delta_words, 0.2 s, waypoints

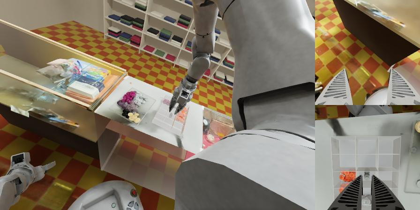R 253 538 507, 0 100 1, -94 0 35, 25. L -393 832 211, -24 87 42, 87 1 48, 119. Base. Head -34 52. Camera 586, 20 70 69, 96 -27 0

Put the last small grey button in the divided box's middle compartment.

R right 0 open 5 L tipaway 0 B500500500
